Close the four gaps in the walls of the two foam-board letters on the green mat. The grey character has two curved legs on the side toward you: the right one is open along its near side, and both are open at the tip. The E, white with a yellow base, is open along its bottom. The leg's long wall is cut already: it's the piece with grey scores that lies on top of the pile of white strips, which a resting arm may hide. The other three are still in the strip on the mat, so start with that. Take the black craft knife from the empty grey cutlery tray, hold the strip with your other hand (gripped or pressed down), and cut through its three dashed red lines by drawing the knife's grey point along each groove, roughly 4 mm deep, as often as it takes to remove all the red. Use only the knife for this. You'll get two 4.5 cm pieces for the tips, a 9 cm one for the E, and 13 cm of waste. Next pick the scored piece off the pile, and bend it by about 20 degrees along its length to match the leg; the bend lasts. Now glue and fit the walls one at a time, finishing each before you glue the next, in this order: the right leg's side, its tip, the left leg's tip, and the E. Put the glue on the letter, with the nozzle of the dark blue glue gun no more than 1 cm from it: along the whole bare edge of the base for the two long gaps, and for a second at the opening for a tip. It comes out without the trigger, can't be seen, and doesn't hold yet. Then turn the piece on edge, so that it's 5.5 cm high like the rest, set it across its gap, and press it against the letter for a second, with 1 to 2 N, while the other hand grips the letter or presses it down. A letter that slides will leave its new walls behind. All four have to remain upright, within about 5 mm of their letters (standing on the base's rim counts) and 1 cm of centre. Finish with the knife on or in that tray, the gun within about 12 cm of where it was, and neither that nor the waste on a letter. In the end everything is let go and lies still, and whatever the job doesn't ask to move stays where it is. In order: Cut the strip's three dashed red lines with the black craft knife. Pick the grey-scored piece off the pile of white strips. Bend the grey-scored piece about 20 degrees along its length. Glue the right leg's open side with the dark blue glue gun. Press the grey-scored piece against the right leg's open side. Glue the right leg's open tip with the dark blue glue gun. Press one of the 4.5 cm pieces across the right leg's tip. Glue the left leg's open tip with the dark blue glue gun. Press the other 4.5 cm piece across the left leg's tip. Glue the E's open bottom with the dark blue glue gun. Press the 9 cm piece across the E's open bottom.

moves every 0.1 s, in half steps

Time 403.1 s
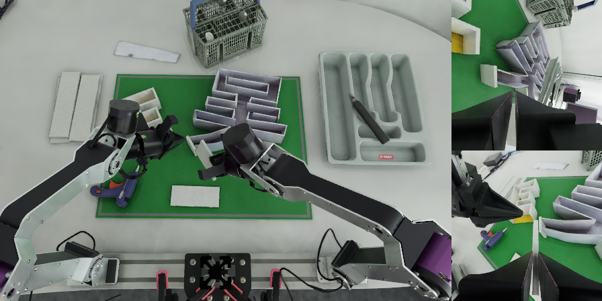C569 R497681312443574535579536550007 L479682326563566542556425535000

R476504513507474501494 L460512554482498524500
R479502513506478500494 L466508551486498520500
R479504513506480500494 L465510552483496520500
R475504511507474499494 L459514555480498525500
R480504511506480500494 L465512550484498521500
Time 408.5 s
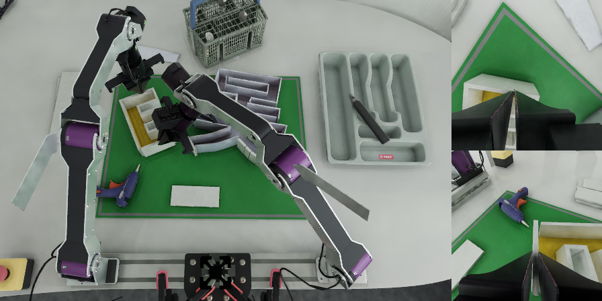C569 R461699329442576471455499589007 L444698368499600499581501559000

R501516499 L497510500
R501512499 L499512499
R503508500 L497516497
R501504501 L497520497
L497524494
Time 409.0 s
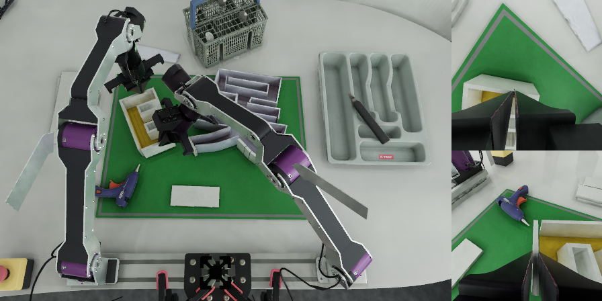C569 R461701329442576471455499589007 L444698368500600501581500559000

L497524494
L497524494
L497524494
L497524494
L497524494
L497524494
L497524494
L497524494
R501504501500502500508 L497524494
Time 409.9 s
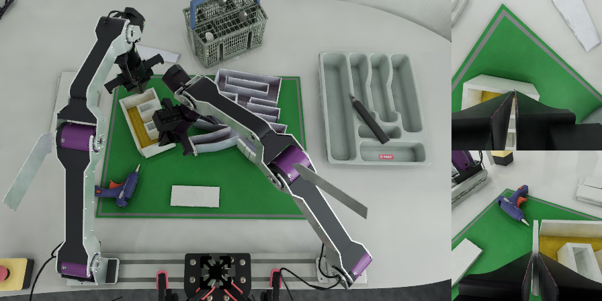C569 R461701329442576471455499589007 L444698368500600501581499559000

R501506504 L497524494
R501506501 L497524494
R501504501 L497524494
R501506501 L497524494
R501506501 L497524494
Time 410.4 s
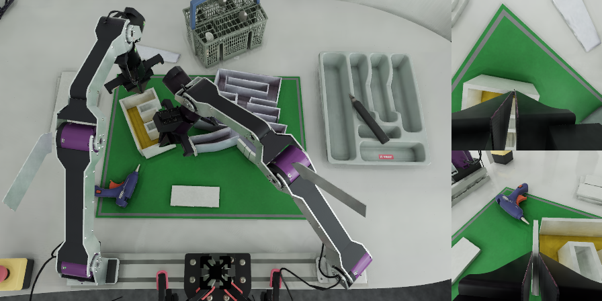C569 R461702329442576471455499589007 L444698368500600501581499559000

R501506501 L497524494
R501506501 L497524494
R501508501 L497524494
R501508501 L497524494
R500500500 L497524494
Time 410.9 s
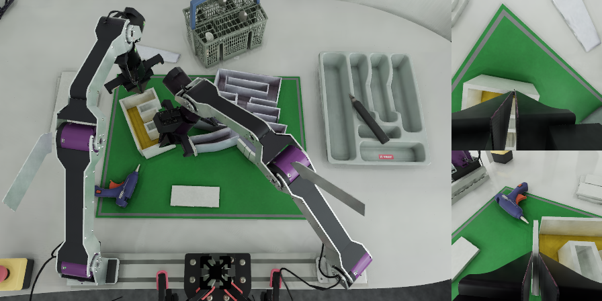C569 R461703329442576471455499589007 L444698368500600501581499559000

R500500500500500500500 L497524494
L497524494
L497524494
R500498500500500500490 L497524494
R501496501500502497493 L497524494
R500496503 L497524494
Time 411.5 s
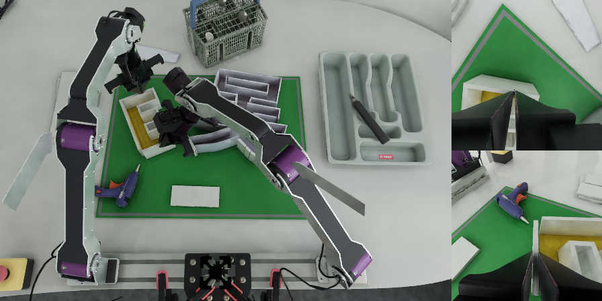C569 R461703329442576472455499589007 L444698368500600501581499559000

R501498504 L497524494
R499498504 L497524494
L497524494
L497524494
L497524494
L497524494
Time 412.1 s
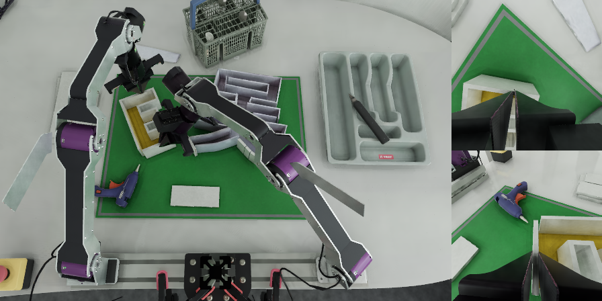C569 R461703330442577472455499589007 L444698368500600501581499559000

L497524494
L497524494
L497524494
L497524494
L497524494
L497524494
R500500503 L497524494
L497524494
L497524494
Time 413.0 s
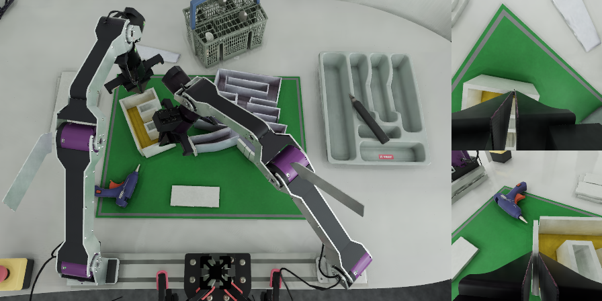C569 R461703330442577472455499589007 L444698368500600501581499559000

L497524494
R500500503 L497524494
L497524494
L497524494
R500500503 L497524494
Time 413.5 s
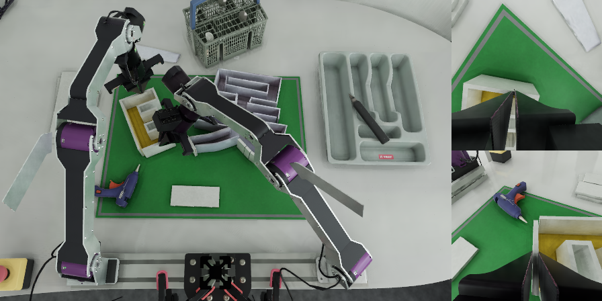C569 R461703330442577472455499589007 L444698368500600501581499559000

L497524494
L497524494
R499500501 L497524494
L497524494
R499498501 L497524494
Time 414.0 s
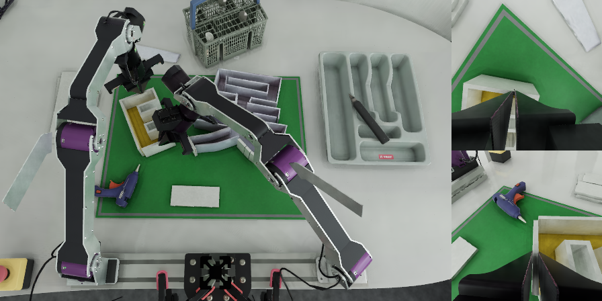C569 R461703330442577472455499589007 L444698368500600501581499559000

R499500501 L497524494
R500500503 L497524494
R500500503 L497524494
L497524494
L497524494
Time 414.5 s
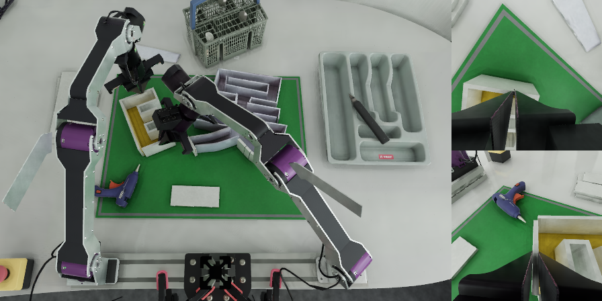C569 R461703331443577472455500590007 L444698368500600501581499559000

R497500503 L497524494
R497498503 L497524494
R500500500 L497524494
L497524494
L497524494
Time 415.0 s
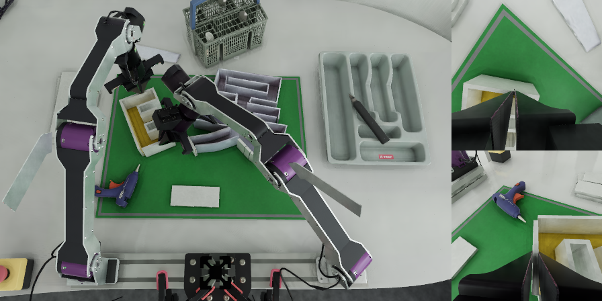C569 R461703331443577472455500590007 L444698368500600501581499559000

L497524494
L497524494
L497524494
L497524494
L497524494
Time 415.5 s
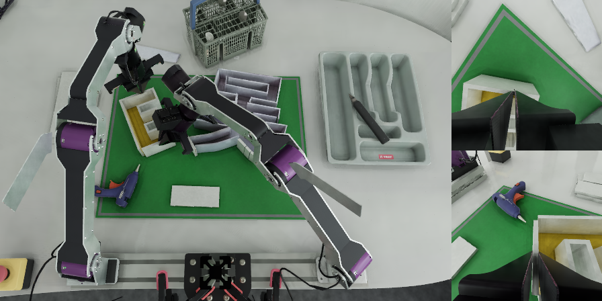C569 R461703331443577472455500589007 L444698368500600501581499559000

L497524494
L497524494
L497524494
L497524494
L497524494
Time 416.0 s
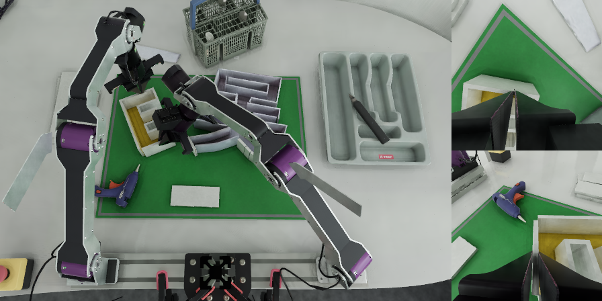C569 R461703331443577472455500589007 L444698368500600501581499559000

L497524494
L497524494
L497524494
L497524494
L497524494
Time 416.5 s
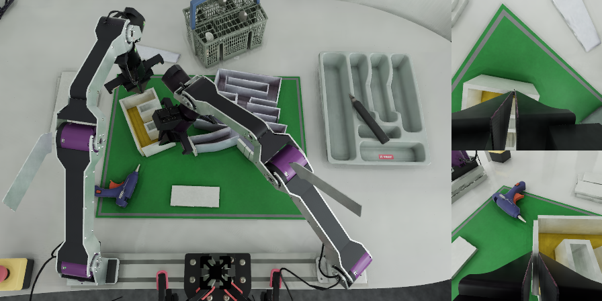C569 R461703331443577472455500589007 L444698368500600501581499559000

L497524494
L497524494
L497524494
L497524494
L497524494
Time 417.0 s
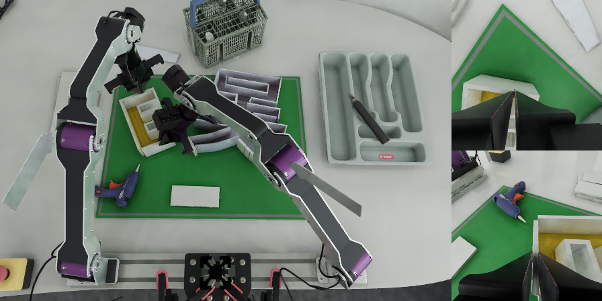C569 R461703331443577472455500589007 L444698368500600501581499559000

L497524494
L497524494
L497524494
L497524494
L497524494
L497524494
L497524494
L497524494
L497524494
L497524494
L497524494
L497524494
L497524494
L497524494
L497524494
L497524494
L497524494
L497524494
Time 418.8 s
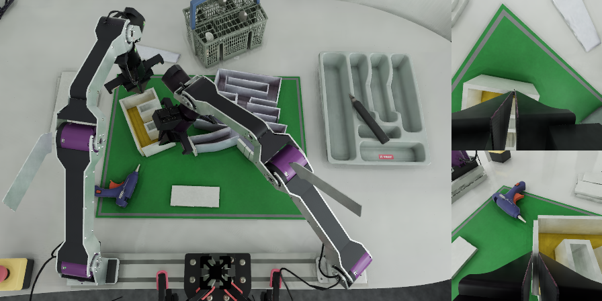C569 R461703331443577472455500589007 L444698368500600501581499559000

L497524494
L497524494
L497524494
L497524494
L497524494
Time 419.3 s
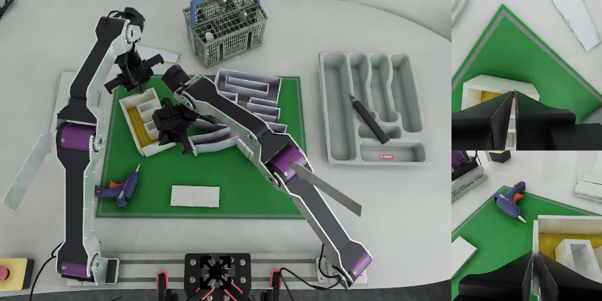C569 R461703331443577472455500589007 L444698368500600501581499559000

L497524494
L497524494
R500500497 L497524494
L497524494
L497524494
L497524494
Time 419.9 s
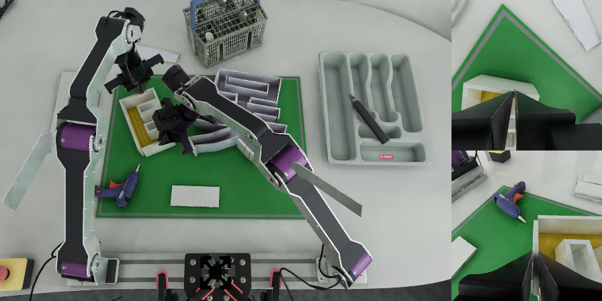C569 R461703331442577472455499589007 L444698368500600501581499559000

L497524494
L497524494
L497524494
L497524494
L497524494
L497524494
L497524494
L497524494
L497524494
L497524494
L497524494
L497524494
L497524494
L497524494
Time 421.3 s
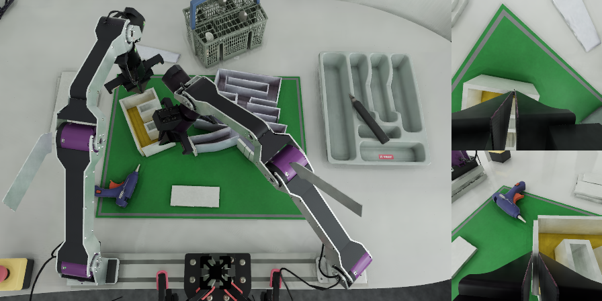C569 R461703331442577472455499589007 L444698368500600501581499559000

L497524494
L497524494
L497524494
L497524494
L497524494
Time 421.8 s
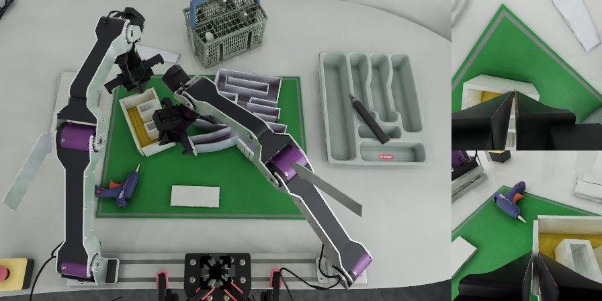C569 R461703331442577472455499589007 L444698368500600501581499559000

L497524494
L497524494
R500500500 L497524494
R499498501 L497524494
L497524494
L497524494
R500500503 L497524494
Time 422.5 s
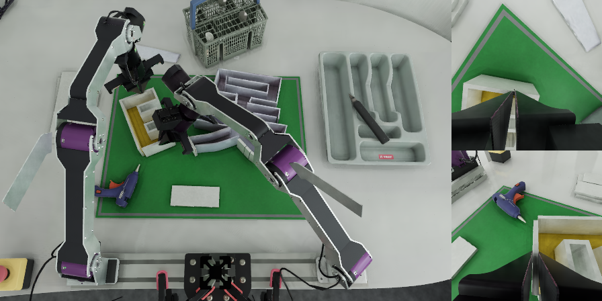C569 R461703331442577472455499589007 L444698368500600501581499559000

L497524494
R497500503 L497524494
R497500503 L497524494
L497524494
R500500500 L497524494
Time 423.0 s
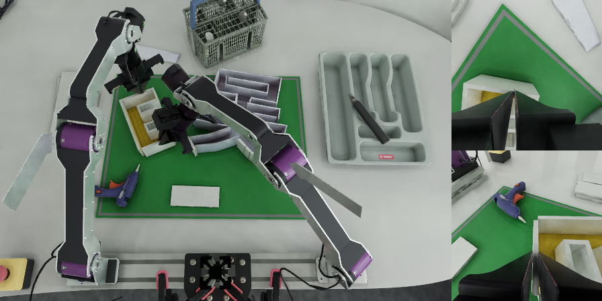C569 R461703331443577472455500589007 L444698368500600501581499559000

L497524494
L497524494
L497524494
L497524494
L497524494
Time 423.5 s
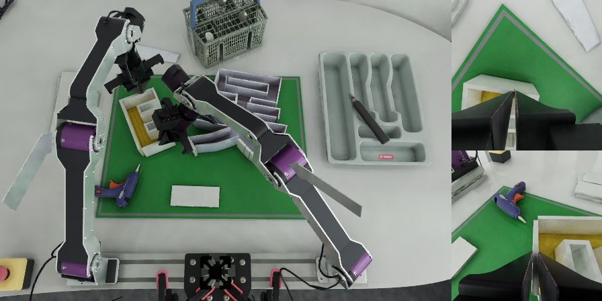C569 R461703331443577472455500589007 L444698368500600501581499559000

L497524494
L497524494
L497524494
L497524494
L497524494
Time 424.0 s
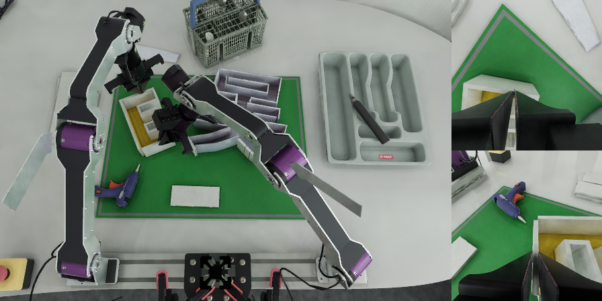C569 R461703331443577472455500589007 L444698368500600501581499559000

L497524494
L497524494
L497524494
L497524494
L497524494
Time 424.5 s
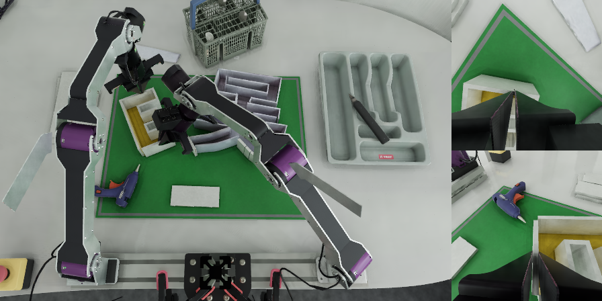C569 R461703331443577472455500589007 L444698368500600501581499559000

L497524494
L497524494
L497524494
L497524494
L497524494
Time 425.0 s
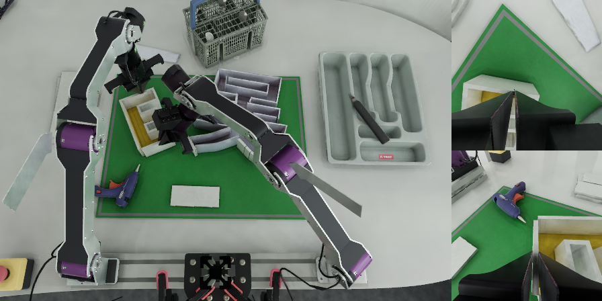C569 R461703331443577472455500589007 L444698368500600502581499559000

L497524494
R500500500499500499514 L497524494
R500500500499500499514 L497524494
R501502499499500499511 L497524494
R503504497 L497524494
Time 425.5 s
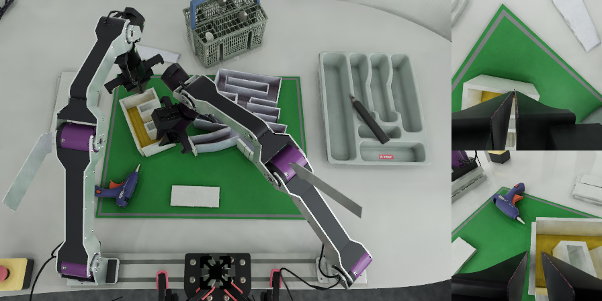C569 R461702331442577472455499589020 L444698368500600501581499559000

R503504497 L497524494
R503504497 L497524494
L497524494
R501486499 L499520496
R500468500 L499516496
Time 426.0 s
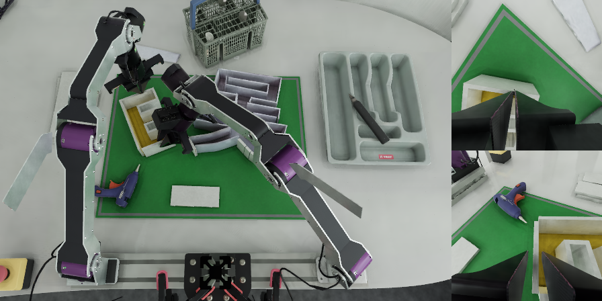C569 R461702330444577471455501589020 L444698368500600501581500559000

R497452503 L497514497
R496442504 L499512499
R497434503503500503539 L499500499
R499430501503500503539 L499488499
R508418494503500503524 L490462490499498499540
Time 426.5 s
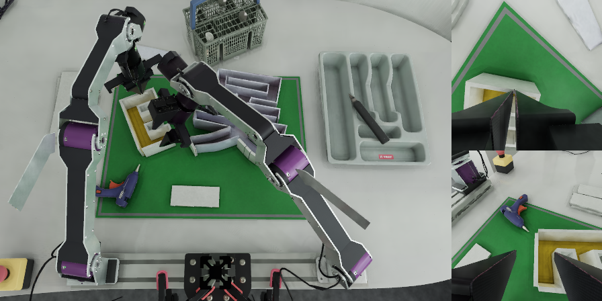C569 R462689330444577471455502589056 L444698367499600498581502559006

R518408487503500503506 L482438482501498499540
R514434492 L472424475503498500538
R504466501 L469428475503498500518
R501494501 L470442476503500500506
L480464486
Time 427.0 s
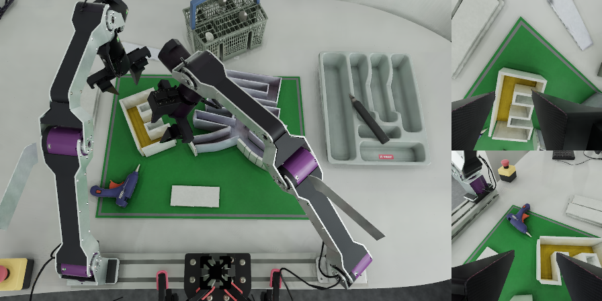C569 R464679329443577472456500590059 L438683362499600499581501559049

L483472486
L484476484
L482476484
L484476487
L487480490
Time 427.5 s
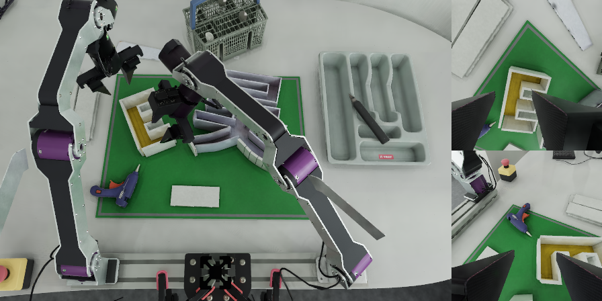C569 R464679329443577472455500590059 L435679359499600499581501559049

L489484492
L490486493
L490486493
L490486493
L492488494
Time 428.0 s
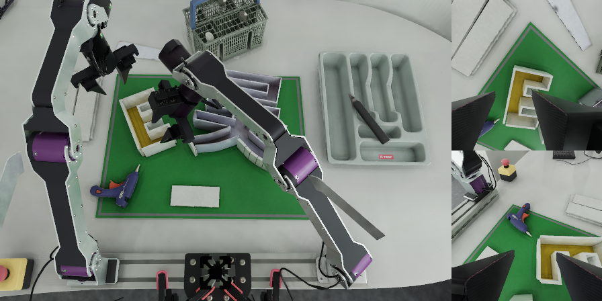C569 R464679329443577472455500590059 L433676358499600499581501559049

L493494496
L497496497
hold
hold
hold
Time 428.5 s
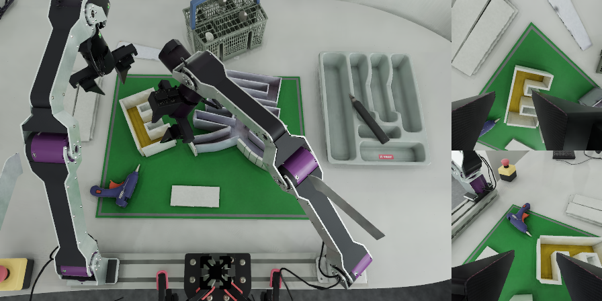C569 R464679329443577472455500590059 L433675357499600499581501559049

hold
hold
hold
hold
hold
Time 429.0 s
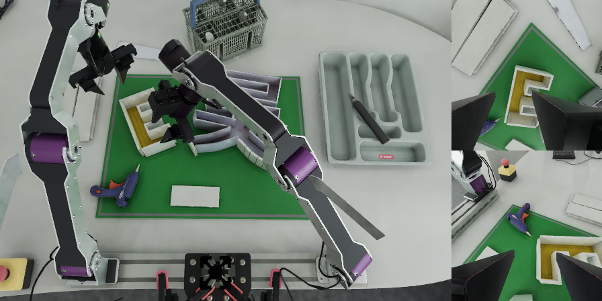C569 R464679329443577472455500590059 L433675357499600499581501559049

hold
hold
hold
hold
hold
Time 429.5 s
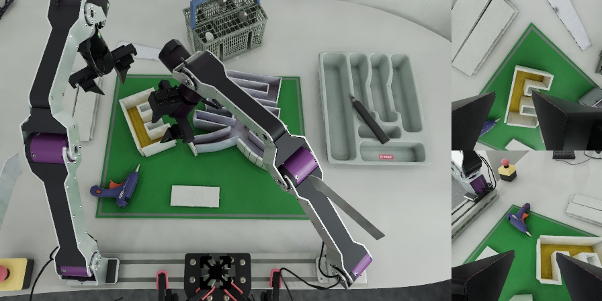C569 R464679329443577472455500590059 L433675357499600499581501559049

done
